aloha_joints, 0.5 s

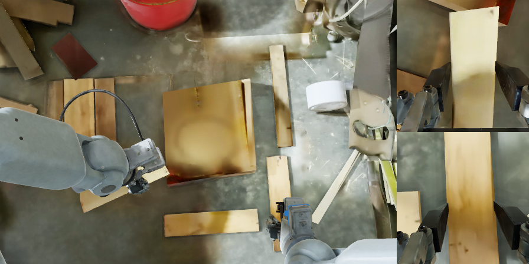R joints -43 40 -70 102 86 11 53, 183 -193 16, 35 0 -94, 0 -100 0, 51. L joints -18 -61 118 -102 -85 21 -17, 294 132 87, 6 -14 -99, -93 -36 -1, 47. Camera 132 12 1330, 20 -1 -98, -6 -100 0
[-0.322, -1.057, 2.063, -1.779, -1.477, 0.363, -0.294, 0.47, -0.747, 0.703, -1.230, 1.788, 1.494, 0.192, 0.924, 0.50]

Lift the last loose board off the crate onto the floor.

[-0.309, -1.136, 2.184, -1.751, -1.242, 0.317, -0.195, 0.33, -0.749, 0.704, -1.227, 1.787, 1.495, 0.195, 0.925, 0.38]
